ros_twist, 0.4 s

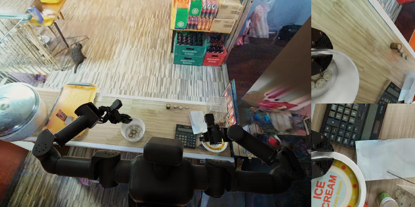R 278 -267 83, 22 4 -98, 17 -98 0, 11. L 382 234 79, 22 -64 -74, -87 -47 15, 10. Camera -113 21 1192, 50 3 -87, 8 -100 0

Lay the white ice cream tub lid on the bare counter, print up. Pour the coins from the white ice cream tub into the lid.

right_twist: {linear: {x: 0.002, y: -0.001, z: 0.059}, angular: {x: 0.00, y: 0.00, z: 0.00}}
right_gripper: {position: 0.000}
left_twist: {linear: {x: 0.003, y: 0.000, z: 0.082}, angular: {x: 0.00, y: 0.00, z: 0.00}}
left_gripper: {position: 0.000}
